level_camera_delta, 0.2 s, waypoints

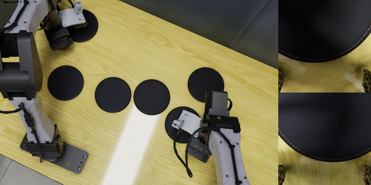R 191 1045 80, 1 100 -2, 49 1 87, 94. L -254 1045 408, 0 100 -3, 39 -3 -92, 94. Camera 1059, 0 98 21, 100 0 0

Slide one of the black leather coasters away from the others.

R502489515507500500500 L500482516509500500500
